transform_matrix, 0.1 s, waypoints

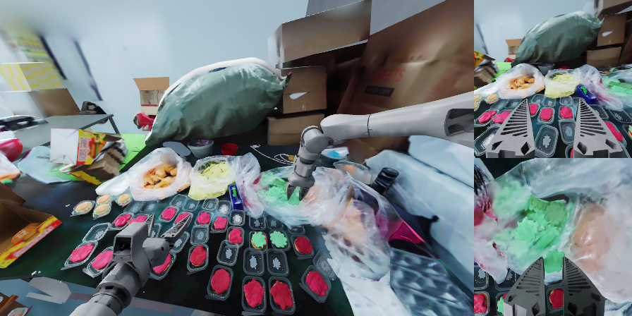R 517 -266 122, 8 -5 -99, -16 -99 4, 47. L 348 259 214, 93 -1 -35, -1 -100 -2, 119. Base. Camera 48 26 657, 84 -1 -54, -1 -100 0
right matrix: 0.983 -0.162 0.085 0.517 -0.158 -0.986 -0.054 -0.266 0.092 0.040 -0.995 0.122; gripper: 0.047
left matrix: 0.354 -0.014 0.935 0.348 -0.022 -1.000 -0.007 0.259 0.935 -0.018 -0.355 0.214; gripper: 0.119
base: 0.000 0.000 0.000

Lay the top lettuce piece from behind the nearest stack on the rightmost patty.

right matrix: 0.991 -0.135 0.017 0.422 -0.135 -0.991 -0.008 -0.255 0.018 0.006 -1.000 0.115; gripper: 0.043
